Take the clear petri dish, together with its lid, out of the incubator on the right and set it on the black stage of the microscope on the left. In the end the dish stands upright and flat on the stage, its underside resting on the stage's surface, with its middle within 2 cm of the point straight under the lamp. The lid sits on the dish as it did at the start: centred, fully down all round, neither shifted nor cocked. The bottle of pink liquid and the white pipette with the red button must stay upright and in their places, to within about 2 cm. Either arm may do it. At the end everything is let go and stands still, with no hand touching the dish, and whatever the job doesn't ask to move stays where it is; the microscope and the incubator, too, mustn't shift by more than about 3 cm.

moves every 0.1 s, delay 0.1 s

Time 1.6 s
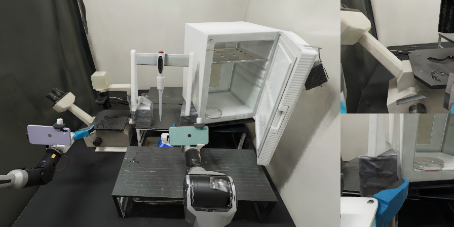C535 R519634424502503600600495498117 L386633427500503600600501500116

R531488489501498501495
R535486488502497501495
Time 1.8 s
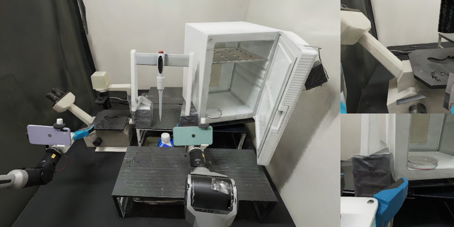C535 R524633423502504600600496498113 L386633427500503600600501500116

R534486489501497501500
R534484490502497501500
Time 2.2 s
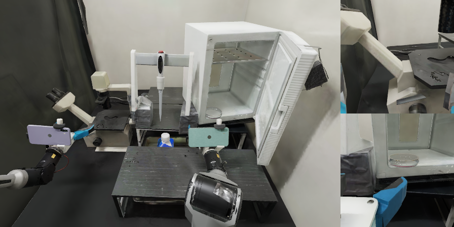C535 R537633419501505600600498499110 L386633427500503600600501500116

R536480495503497500495
R536485499502497500500
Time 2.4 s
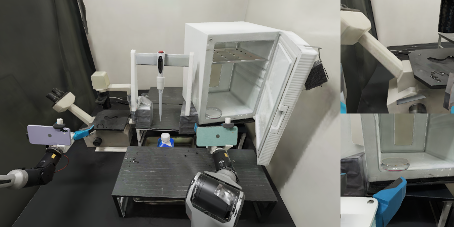C535 R544629418500503600600498500106 L386633427500503600600501500116

R536489502
R532491513
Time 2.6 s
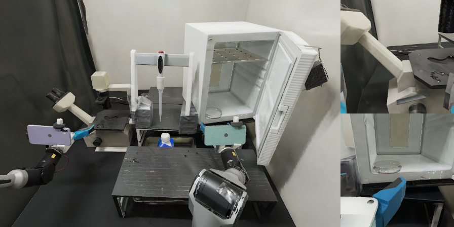C535 R550627418499503600600498501105 L386633427500503600600501500116

R527492519
R517494517
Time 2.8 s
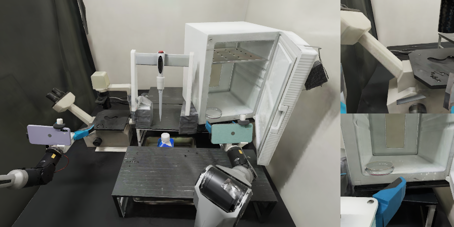C535 R556627420498503600600498502105 L386633427500503600600501500116

R510495517
R507496518
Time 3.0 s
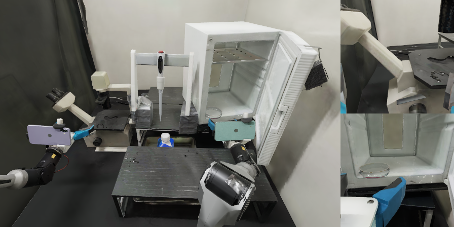C535 R558626423498502600600498502105 L386633427500503600600501500116

R505497518
R504498517
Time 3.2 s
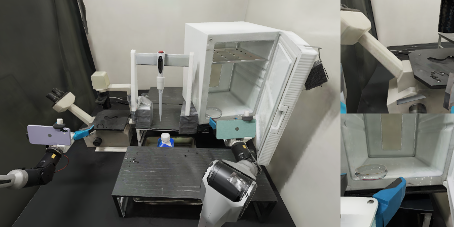C535 R560626426498502600600497503105 L386633427500503600600501500116

R504497514
R505497511
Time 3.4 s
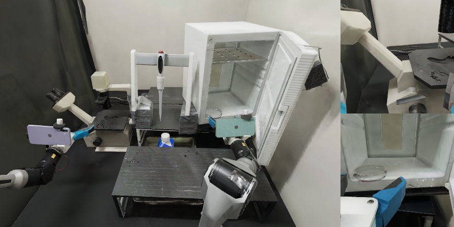C535 R560626429497502600600497503105 L386633427500503600600501500116

R505496510
R505497510
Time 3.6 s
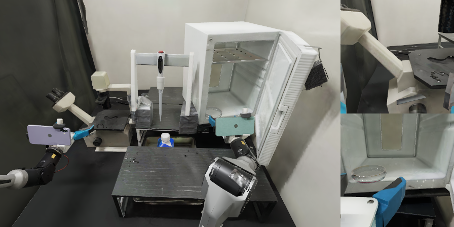C535 R560626430497502600600497503105 L386633427500503600600501500116

R504497510
R504497509
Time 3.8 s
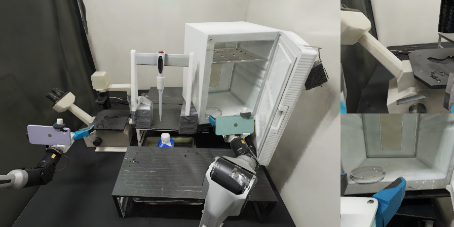C535 R560626432497502600600497503105 L386633427500503600600501500116

R504496506
R504496504
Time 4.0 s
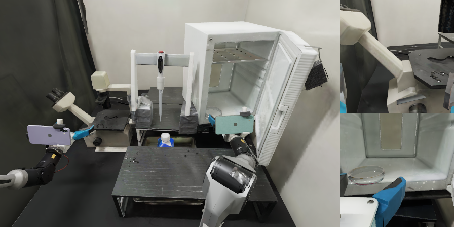C535 R560626433497503600600497503105 L386633427500503600600501500116

R503496502
R503496502
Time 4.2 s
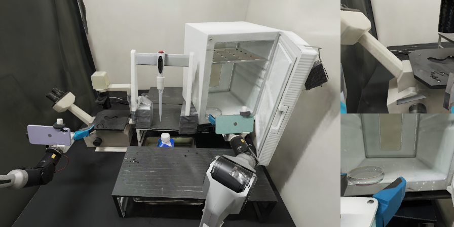C535 R560626433497503600600497503105 L386633427500503600600501500116

R503496502
R503496502
R502497501
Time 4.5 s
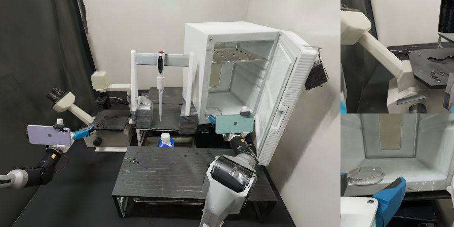C535 R561626433497502600600497503105 L386633427500503600600501500116

R501499501
hold
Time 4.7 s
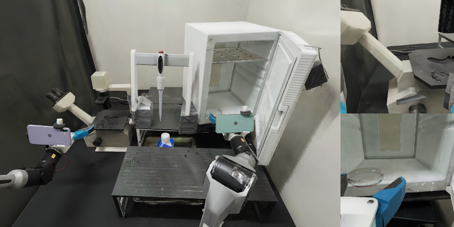C535 R561626434498502600600498502105 L386633427500503600600501500116

hold
hold
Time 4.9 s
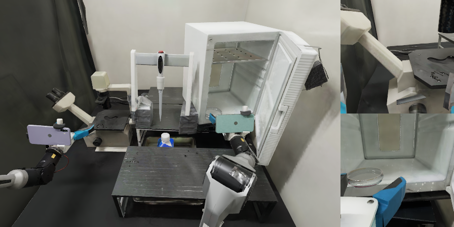C535 R561626434498502600600498502105 L386633427500503600600501500116

hold
R497501504500499500500
R495503509500498500500
R494503515
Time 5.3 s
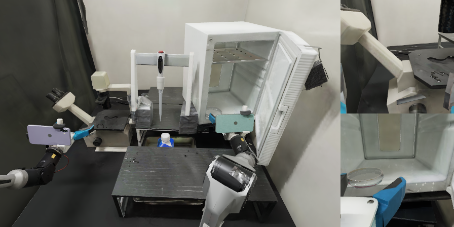C535 R561626434497502600600498503105 L386633427500503600600501500116

R494502519500498500500
R495501521
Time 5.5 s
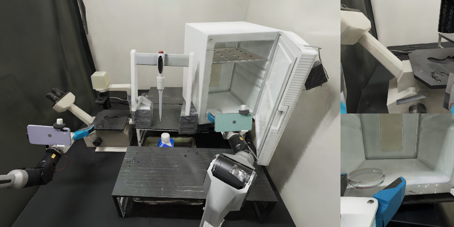C535 R560626437496502600600498504105 L386633427500503600600501500116

R496501521
R498501515
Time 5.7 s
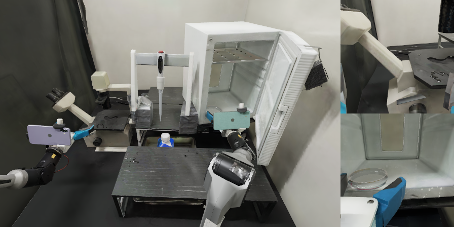C535 R559626441495502600600498505105 L386633427500503600600501500116

R499501513
R498501512
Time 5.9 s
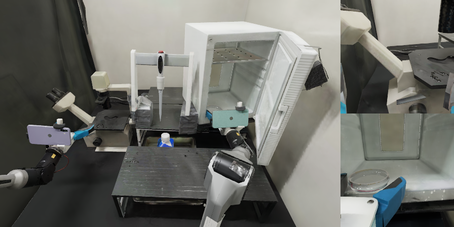C535 R558627444495502600600498505105 L386633427500503600600501500116

R498501511500499500500
R499501509
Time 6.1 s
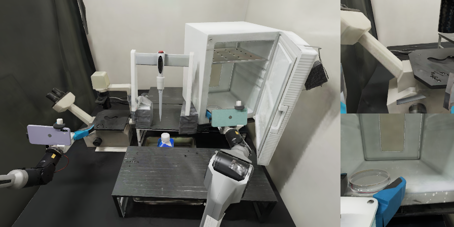C535 R558627446495502600600498505105 L386633427500503600600501500116

R499501508
R499501508
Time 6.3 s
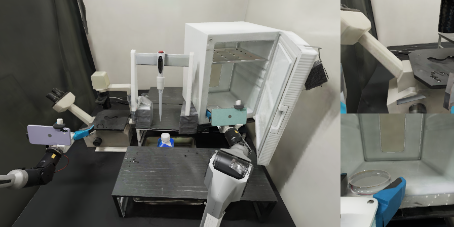C535 R558627447495502600600498505105 L386633427500503600600501500116

R498501508
R498500508
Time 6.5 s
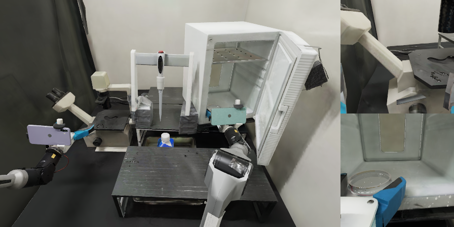C535 R558627449494502600600498506105 L386633427500503600600501500116

R499500505
R500500503
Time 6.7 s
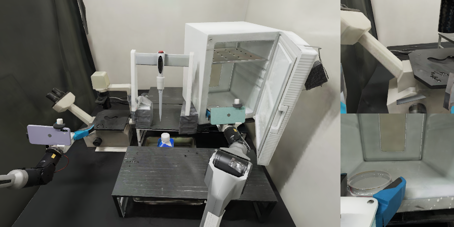C535 R557627450494502600600498506105 L386633427500503600600501500116

hold
hold
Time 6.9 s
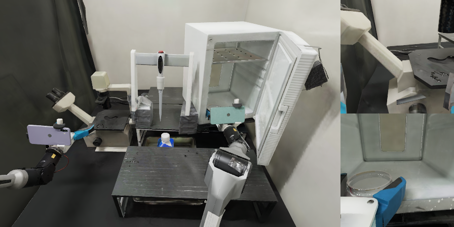C535 R557627450494502600600498506105 L386633427500503600600501500116

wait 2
R500500501500500500495
R500500503500500500495
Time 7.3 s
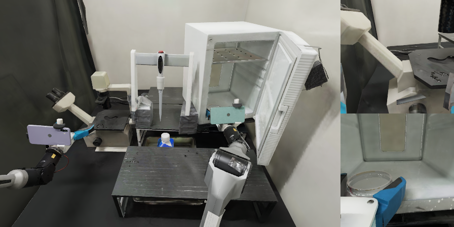C535 R557627451494502600600498506104 L386633427500503600600501500116

R500500503500500500492
R500500502500500500492
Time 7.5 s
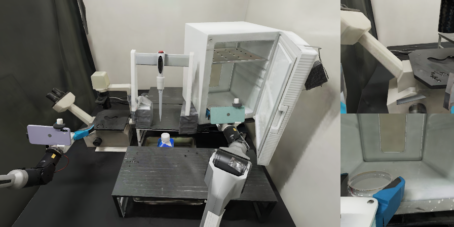C535 R557627451494502600600498506099 L386633427500503600600501500116

R500500500500500500492
R500500500500500500492
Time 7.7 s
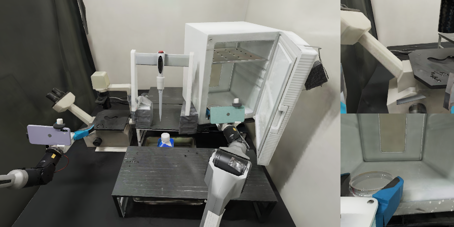C535 R557627451494502600600498506094 L386633427500503600600501500116

R500500500500500500492
R500500500500500500495
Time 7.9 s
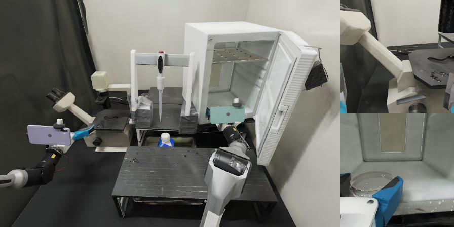C535 R557627451494502600600498506093 L386633427500503600600501500116

R500500500500500500495
R501496499500501500506
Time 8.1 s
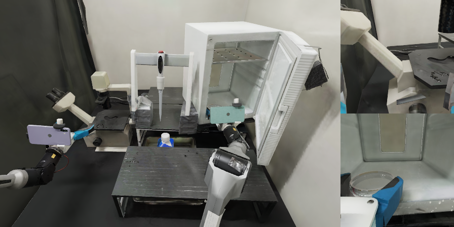C535 R557627451494502600600498506092 L386633427500503600600501500116

R502491498501502500500
R502488498501503500500
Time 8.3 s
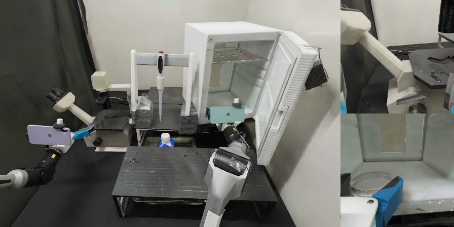C535 R557627451494502600600498506092 L386633427500503600600501500116

R502484497502503499500
R500485497502502499500
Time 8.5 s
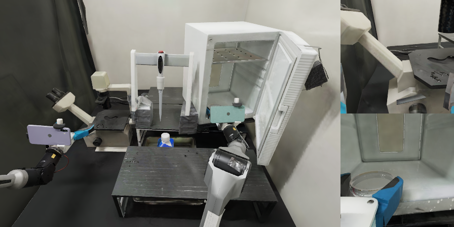C535 R558627452496502600600499504093 L386633427500503600600501500116

R498488497
R497491497
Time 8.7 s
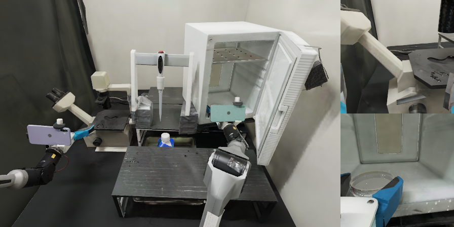C535 R559625452498502600600500502093 L386633427500503600600501500116

R497492497
R497492497
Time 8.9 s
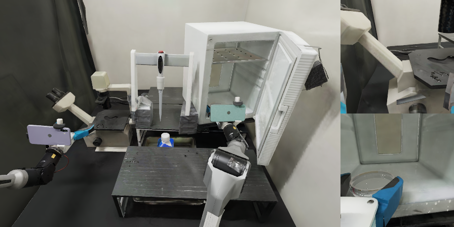C535 R559625452498502600600500502093 L386633427500503600600501500116

R497492497
R497493497
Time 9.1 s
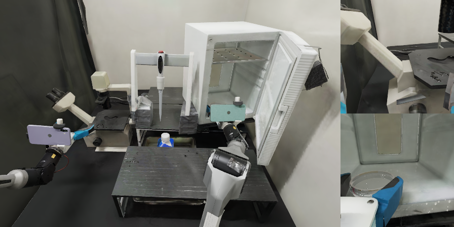C535 R559625451498501600600499502093 L386633427500503600600501500116

R498496498
R498499499
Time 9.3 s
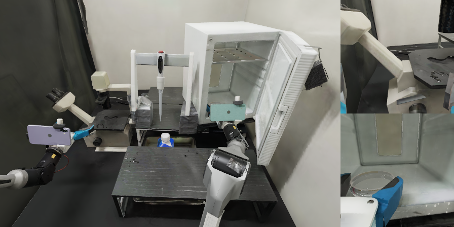C535 R558623451498501600600499502093 L386633427500503600600501500116

hold
hold
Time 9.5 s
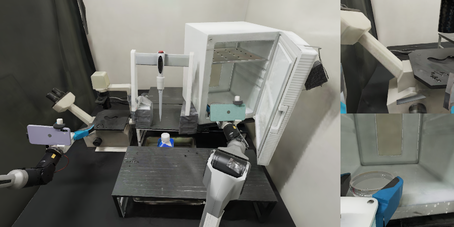C535 R558624451498501600600498502093 L386633427500503600600501500116

R499498500
hold
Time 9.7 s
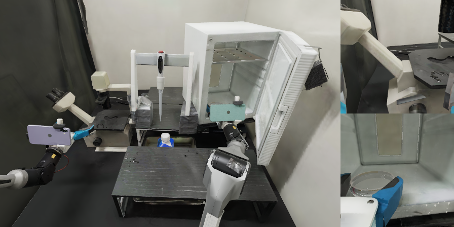C535 R558624451498501600600498502093 L386633427500503600600501500116

R500498492
R502498485
R503498473501501500500
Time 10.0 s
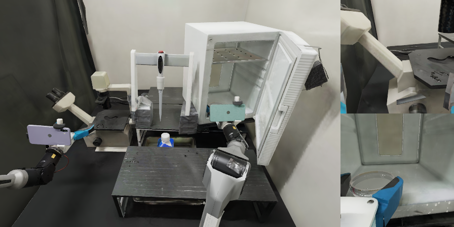C535 R557624450498501600600499502093 L386633427500503600600501500116

R508499463
R509500458500503499500
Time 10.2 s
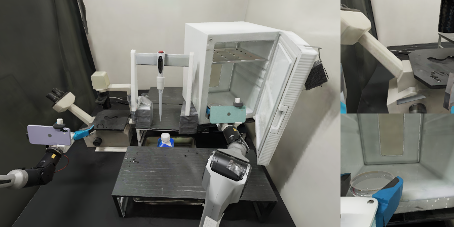C535 R557623445498501600600499502093 L386633427500503600600501500116

R509499457
R503499457500502499500
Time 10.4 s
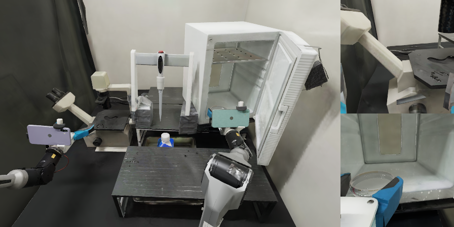C535 R559623438500500600600500500093 L386633427500503600600501500116

R499500457500502499500
R493501458500502499500
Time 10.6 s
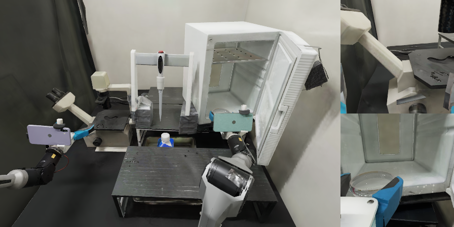C535 R559622431501500600600500499093 L386633427500503600600501500116

R489501459500503499500
R483501461
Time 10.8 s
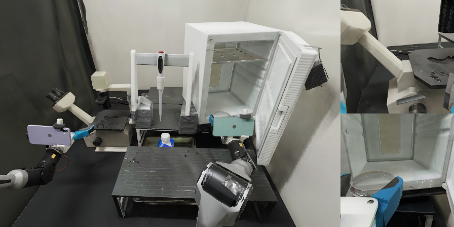C535 R558622423502500600600499498093 L386633427500503600600501500116

R480501463
R477500467
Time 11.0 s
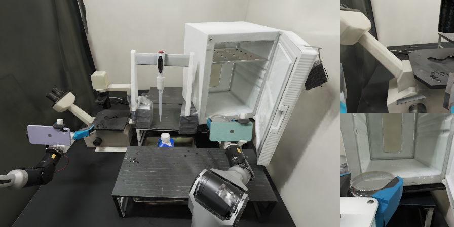C535 R554622417503500600600498497093 L386633427500503600600501500116

R474500471
R468501478
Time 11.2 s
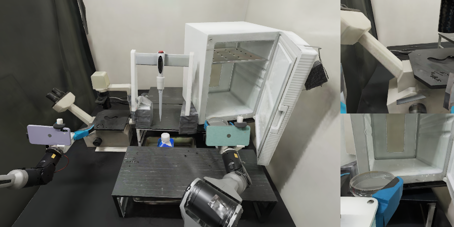C535 R549622411504500600600498496093 L386633427500503600600501500116

R465502484500499500500
R463505491499498500500
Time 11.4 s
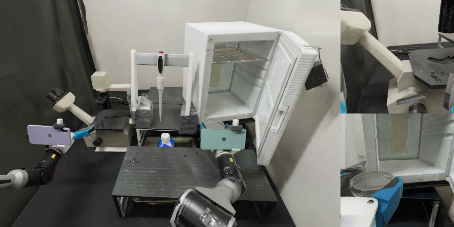C535 R543621407503499600600498497093 L386633427500503600600501500116

R463507495498498500500
R463508500498497500500
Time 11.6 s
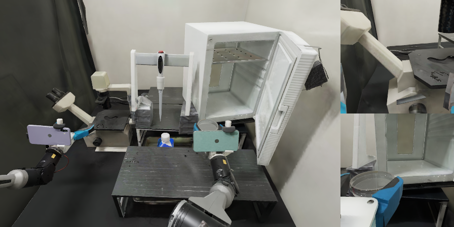C535 R536620406501498600600497499093 L386633427500503600600501500116

R463508503498497500500
R463507504498497501500
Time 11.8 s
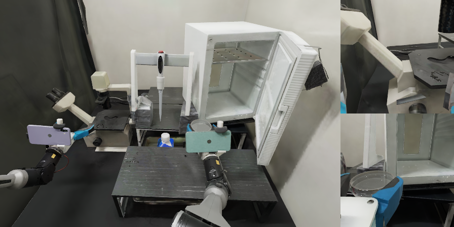C535 R528621406498498600600497502093 L386633427500503600600501500116

R463507505498497501500
R463507505498497500500
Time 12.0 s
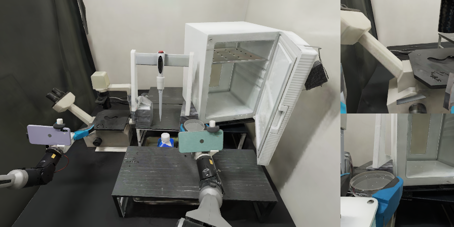C535 R521621406495498600600497505093 L386633427500503600600501500116

R462508505498496500500
R462508505498496500500
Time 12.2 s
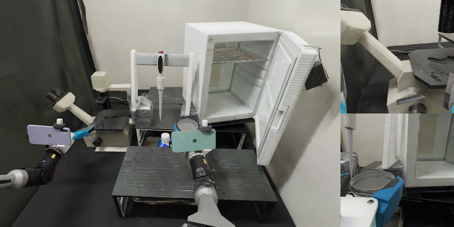C535 R514621407492498600600497508093 L386633427500503600600501500116

R462508505498496500500
R461511507497496499500
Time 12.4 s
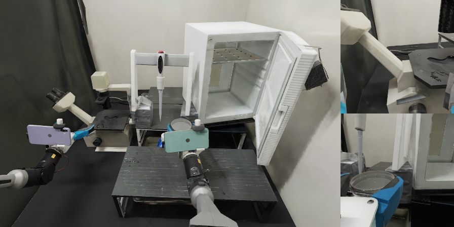C535 R507621407489498599599497511093 L386633427500503600600501500116

R461512508497496499500
R460510509498496499500
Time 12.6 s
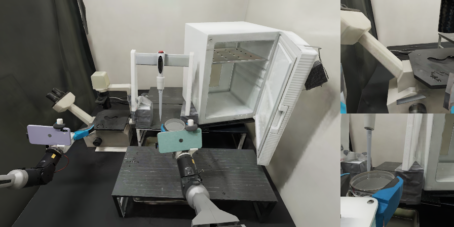C535 R500622407486498599599497514093 L386633427500503600600501500116

R459507509498496499500
R458504509499495499500 L493500497
